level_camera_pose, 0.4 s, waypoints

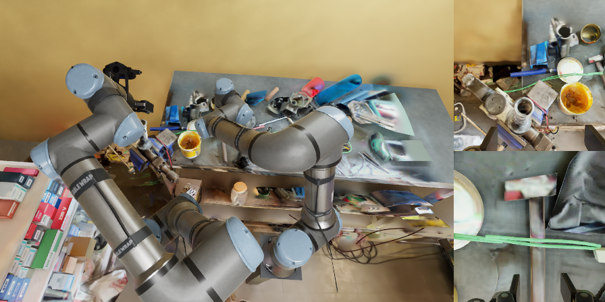R 4 1017 720, 0 100 0, 99 0 12, 45. L -295 668 557, 2 88 47, 100 1 -6, 88. Camera 1088, 2 86 51, 100 -2 0
R501754430500600500599500512045 L426667389502588547600501494088

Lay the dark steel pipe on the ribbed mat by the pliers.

R501768430500600500599500512044
